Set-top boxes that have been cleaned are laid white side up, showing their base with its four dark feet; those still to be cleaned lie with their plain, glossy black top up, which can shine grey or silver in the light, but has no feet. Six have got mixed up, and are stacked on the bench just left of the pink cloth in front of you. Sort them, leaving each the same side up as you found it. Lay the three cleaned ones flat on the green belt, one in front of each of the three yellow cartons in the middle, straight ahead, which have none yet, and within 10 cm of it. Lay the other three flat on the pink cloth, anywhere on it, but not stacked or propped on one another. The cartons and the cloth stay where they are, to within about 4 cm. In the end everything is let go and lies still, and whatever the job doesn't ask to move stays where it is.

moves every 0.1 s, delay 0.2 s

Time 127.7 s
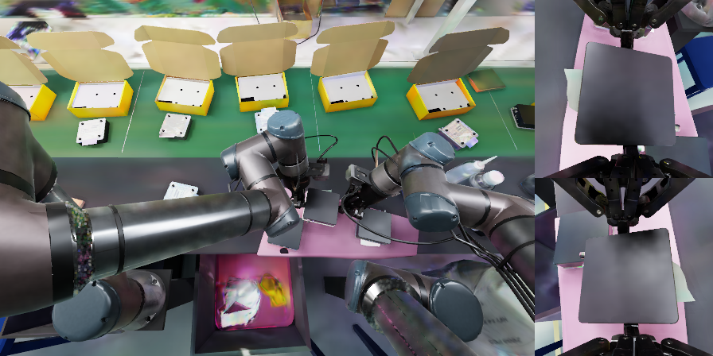C567 R557671294465592483524526594000 L528672298523592469477474406000

R510507493 L520503493
R506510495 L514506495
R502513497 L510509497
R500514498 L508509498
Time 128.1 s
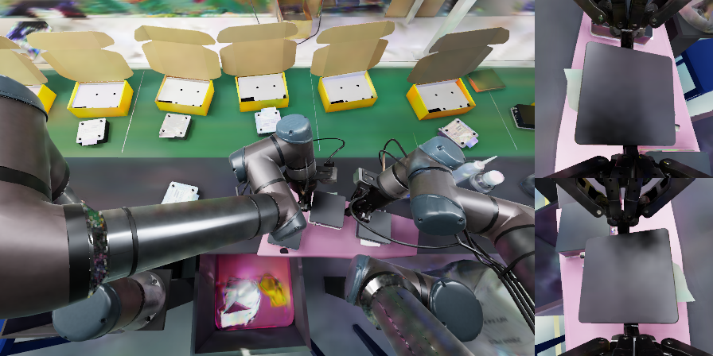C567 R561672292465592483524526594000 L533674296522592469477474406000

R499514498 L507510499
R498514498 L506509498
R498513498 L505508499
R498512498 L505507499
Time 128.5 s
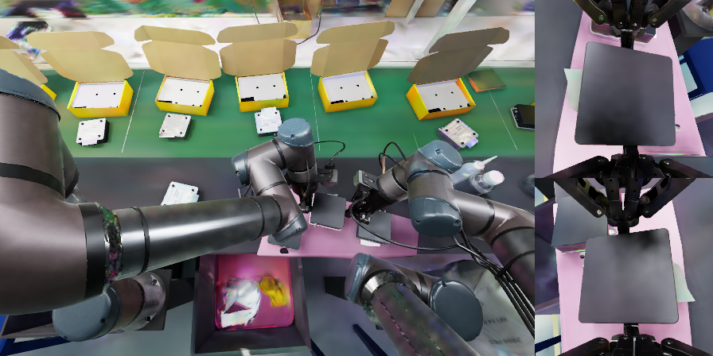C567 R562675292465592483524526594000 L534677296522592469477474406000

R498511498 L505506499
R498509498 L505506499
R498508498 L504505499
R498508498 L504504498
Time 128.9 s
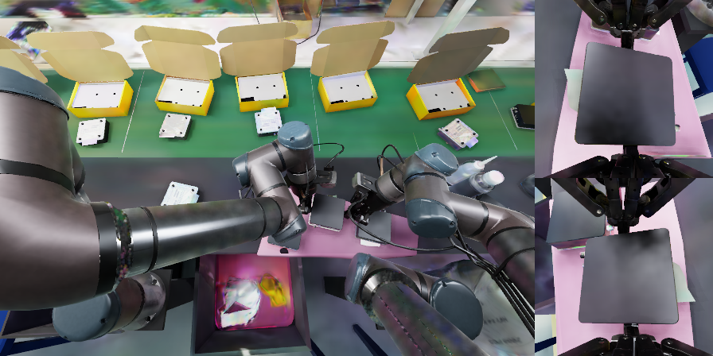C567 R562678292465592483524526594000 L534679296523592469477474406000

R498507498 L504504498
R498507498 L504503499
R498506499 L504503499
R498505499 L504502499
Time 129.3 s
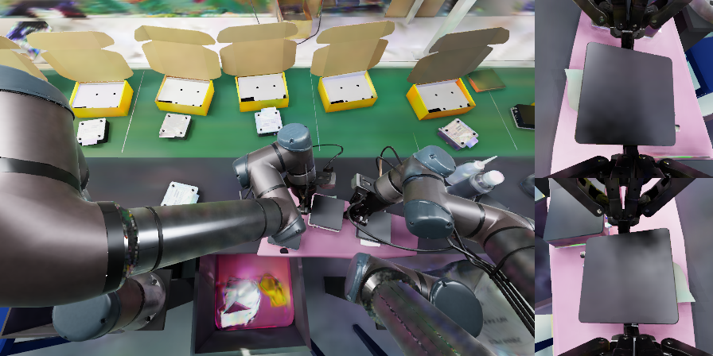C567 R562680292465592483524526594000 L534681296523592469477474406000

R498505499 L504502499
R498505499 L504502499
R498505499 L504502499
R498505498 L503502499
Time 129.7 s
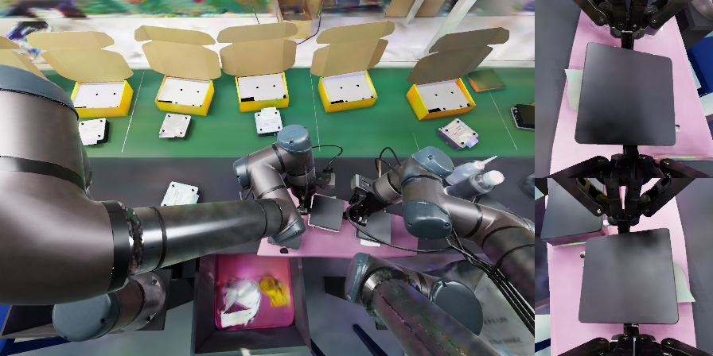C567 R562681292465592483524526594000 L534682296523592469477474406000

R498505498 L503501499
R498504498 L503501499
R498504498 L503501499
R498504499 L503502499
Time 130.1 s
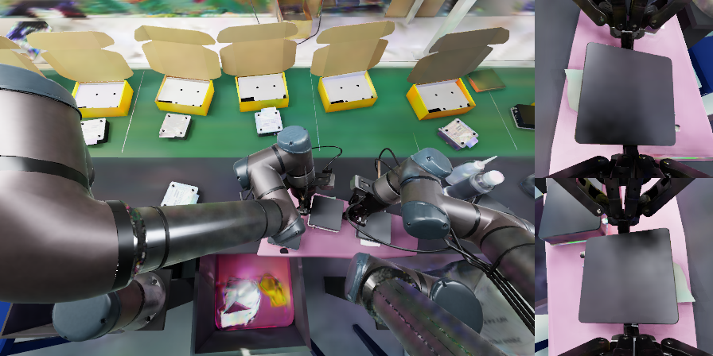C567 R562682292465592483524526594000 L534683296523592469477474406000

R498504499 L503501499
R498503499 L503501499
R498502499 L503500499
R498501499 L503499499
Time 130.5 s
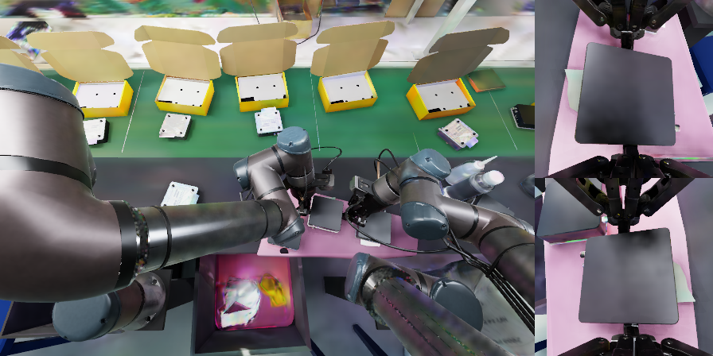C567 R562683292465592483524526594000 L534684296523592469477474406000

R498501499 L503498499
R498501499 L503498499
R498501499 L503498499
R498500499 L503498499
R498500499 L503498499
R498500499 L503498499
R498500499 L503498499
R498500499 L503498499
R498500499 L503498499
R498500499 L503498499
R502500497 L499498500
R506500496 L495498501
R507494496 L495492501
R507489497 L494486502
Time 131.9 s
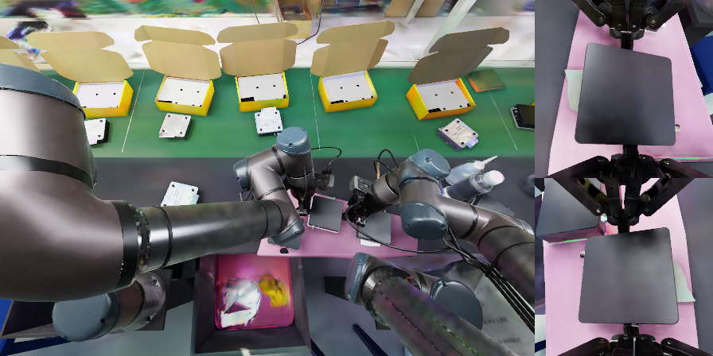C567 R562683292465592483523526594000 L534684296523592469477474406000

R506483497 L496479501
R505479499 L497475501
R504477499 L498473501
R503476499 L499472501
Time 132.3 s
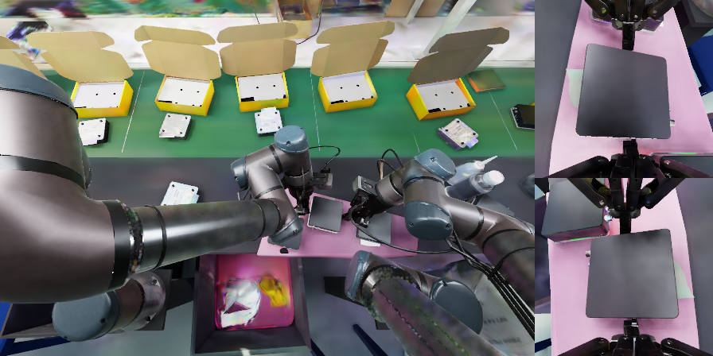C567 R564681291464592483523526594000 L532682296523592468477474406000

R503475499 L499471501
R503475499 L499471501
R503481499 L499477501
R496486501501499500500 L494482500501498499500
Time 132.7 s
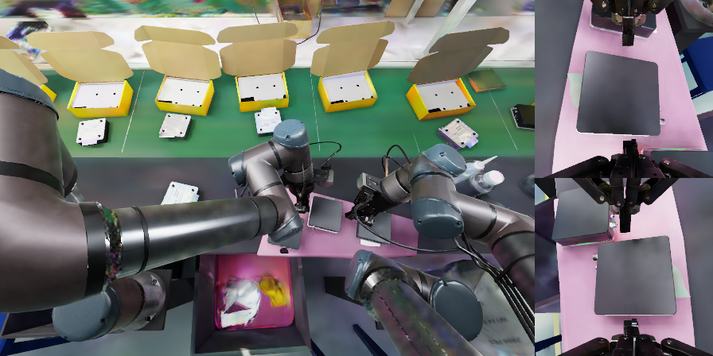C567 R565675291464592483523526594000 L532677296523592468477474406000

R490491503502497500500 L488487500502496499500
R484494505503495500500 L483490499503494500500
R480496506504493500500 L479492499503493500500
R479497507504492500500 L478493499504492500500
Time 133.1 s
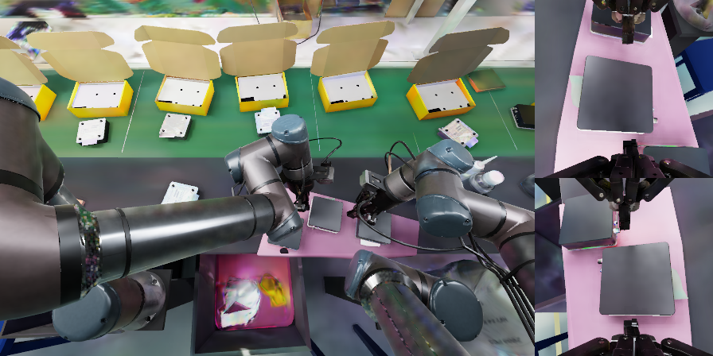C567 R564671291464592483523526594000 L530673296524592469478474406000

R478497507504491500500 L477493498504492499500
R477497507504491500500 L477494498504492499500
R480497506503493500500 L480494498503493499500
R480498506503493500500 L480495498503493499500
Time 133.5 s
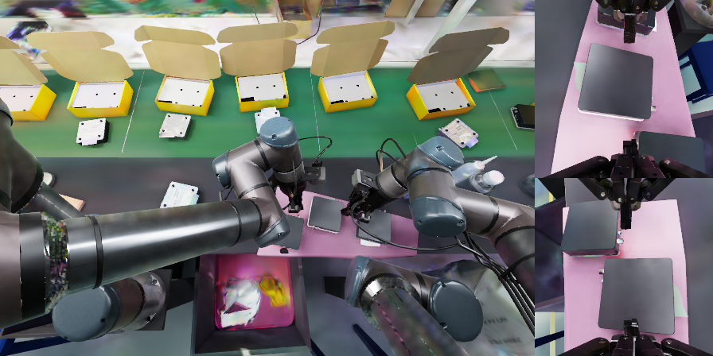C567 R559671293465592484517523596000 L525672296525593473484477404000

R480498507503493500500 L480495498503493500500
R479498507503492500500 L479495498504492500500
R478498507504492500500 L479495498504492500500
R477499507504491500500 L478495498504491500500
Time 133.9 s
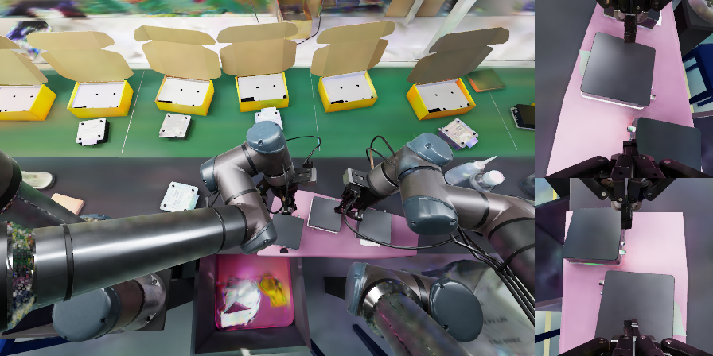C567 R554670294466593484510520597000 L520671296527594477490479403000

R477499508504491500500 L478495498504491500500
R476499508504491500500 L477495498504491500500
R480499507503493500500 L480496498504493500500
R479499506503493501500 L481496498504493500500
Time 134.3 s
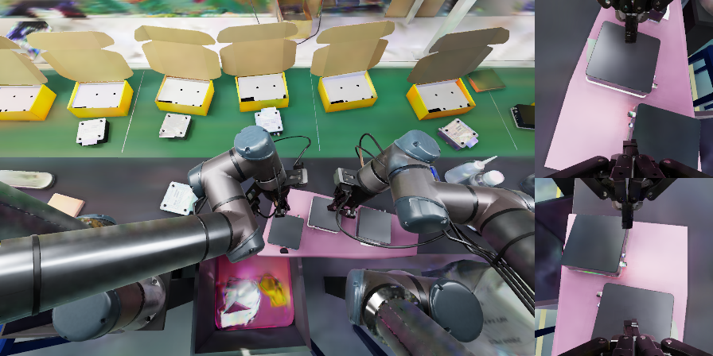C567 R549670296467593485503517598000 L514671295527595482497482402000

R479499506503493501500 L481496498504493500500
R478499507503492501500 L480496498504492500500
R477499507503492501500 L479496498503492500500
R477499507503492501500 L478496498503492500500
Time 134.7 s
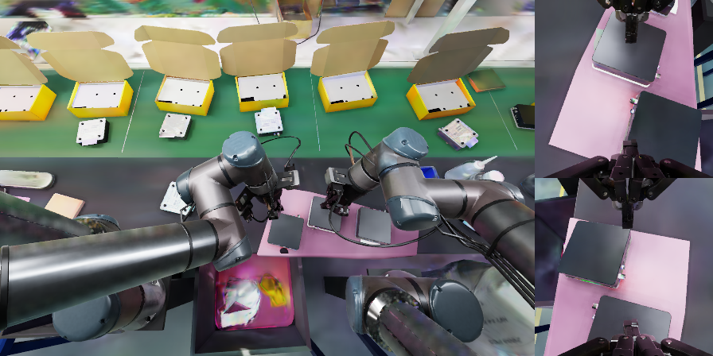C567 R544670297468594485497515599000 L509670295528595487503486401000

R477499507504492501500 L478496498503492500500
R477499507504492501500 L478496498504492500500
R479499506503492500500 L481497498504493500500
R479499506503492501500 L481497498504493500500
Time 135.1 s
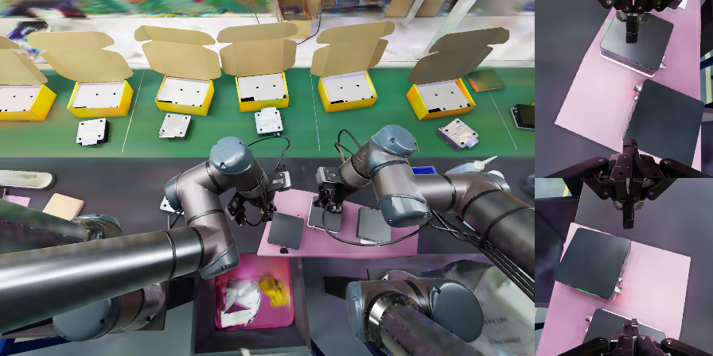C567 R538669299468594486490512599000 L504670294528596491510488401000

R478499507503492501500 L481497498503492500500
R478499507503492501500 L480497498503492501500
R477499507504492501500 L480497498503492501500
R477499507504492501500 L479497498504492501500
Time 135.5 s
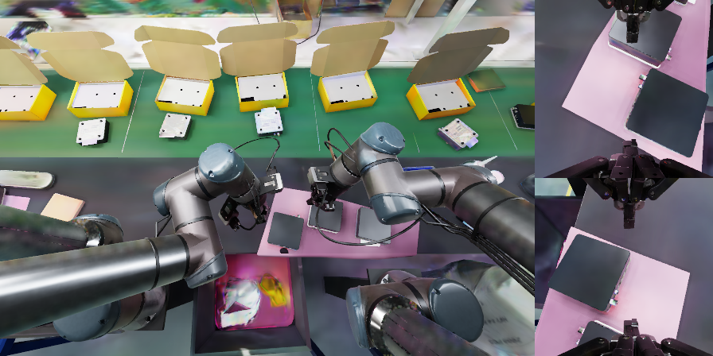C567 R533669301468594486484509598000 L499670294527596496516491402000

R476500507504492501500 L479497498504492501500
R476500507503492501500 L479497498504492501500
R478500507503492501500 L480497498503492501500
R478500506503492501500 L481498498503492501500
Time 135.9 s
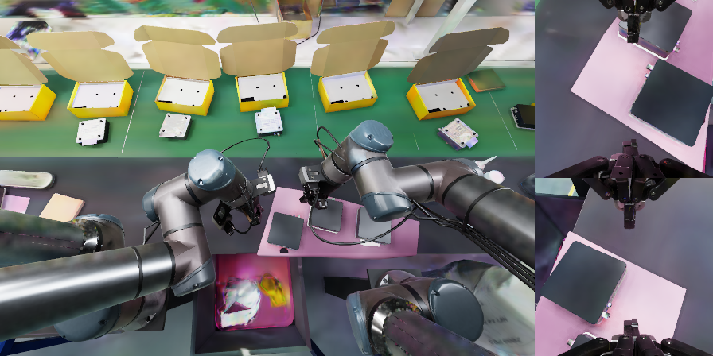C567 R527669302469594487477506597000 L494670293526596501523494403000

R478499506503492501500 L481498498503492501500
R477499506503492502500 L480498498503492501500
R477499507503492502500 L480498498503492501500
R476500507503492502500 L479498498503492501500
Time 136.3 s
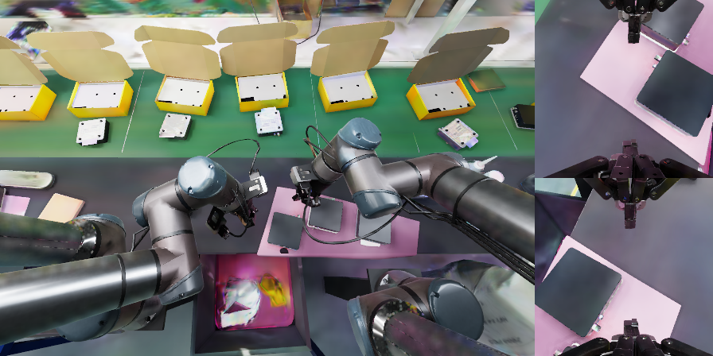C567 R522669304469594487471503596000 L489670293525597505530497405000

R476500507503492502500 L479498498503492501500
R476500507503492502500 L479498498503492501500
R477500507503492501500 L481498498503492501500
R477500506503492501500 L481498499503492501500
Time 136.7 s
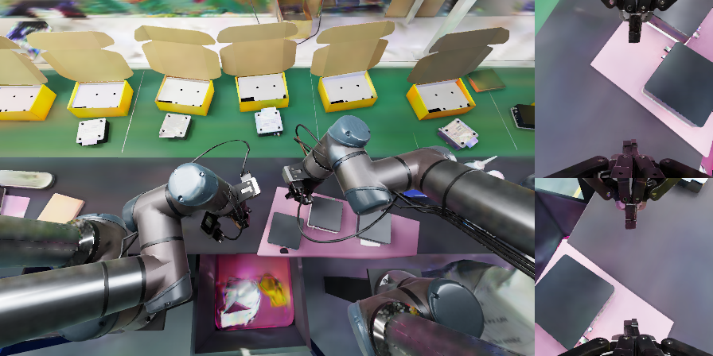C567 R516669305468594487464501593000 L484669293523597509536500407000

R477500506503492501500 L481498499503492502500
R477500506503492502500 L481498499503492502500
R477500506503492502500 L480498498503492502500
R476499507503492502500 L480498498503492502500
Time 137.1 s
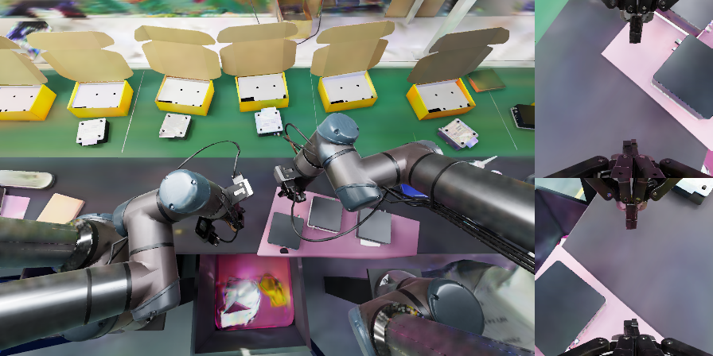C567 R511669307468594487458498591000 L479669292521597513542503409000

R476499507503492502500 L480498498503492502500
R476499507503492502500 L480498498503492502500
R477500506503492502500 L481498498503493501500
R477500506503492502500 L481498499502493501500
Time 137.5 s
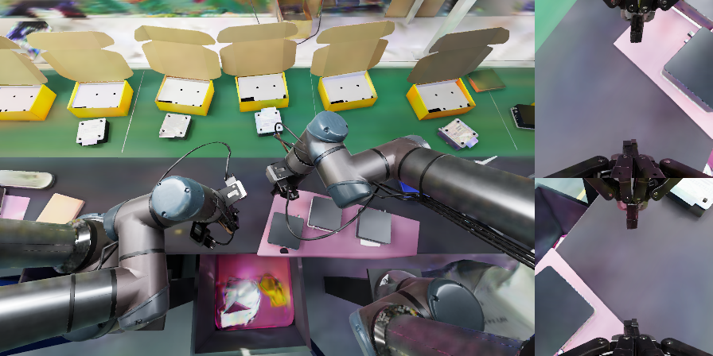C567 R505669309467594487452495588000 L474669292518597516548506413000

R477500506503492502500 L481498499502493501500
R476500506503492502500 L481499499502492502500
R476500506502492502500 L481499499502492502500
R476500506502492502500 L481499498503492502500
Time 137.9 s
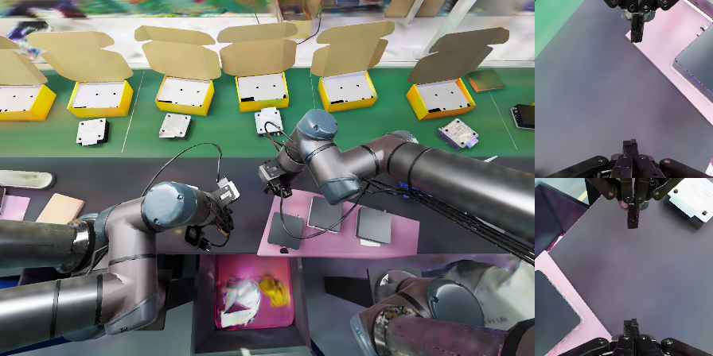C567 R499669310466593487447492584000 L470669292515597519553508416000

R476500506502492502500 L481499498503492502500
R476500506502492503500 L481498498503492502500
R476499506503492503500 L481498499503492502500
R476499506503492503500 L481498499502492502500
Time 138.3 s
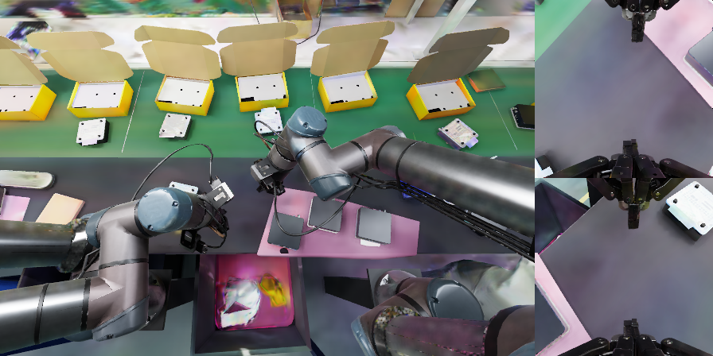C567 R494669311465593487441490580000 L465669291512597522559511420000

R476499506503492503500 L481499499502492502500
R476500506502492502500 L481499499502492502500
R475500506502492502500 L481499499502492502500
R475500506502492502500 L482499499502492502500
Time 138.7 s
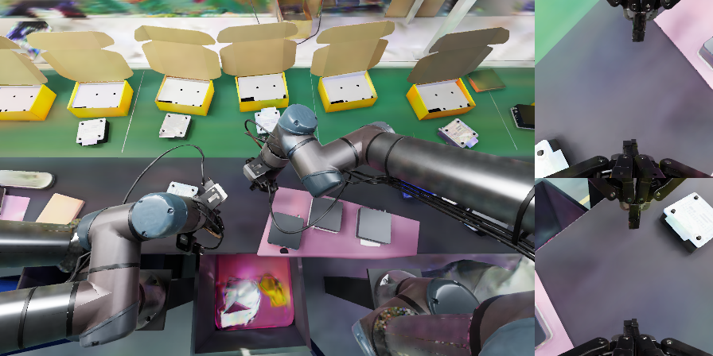C567 R488669313464592487437486576000 L460669291508597525564514424000

R476500505502492502500 L482499499502492502500
R476500505502492503500 L482499499502492502500
R476500505502492503500 L482499499502492503500
R481500504502494502500 L486499499502494502500
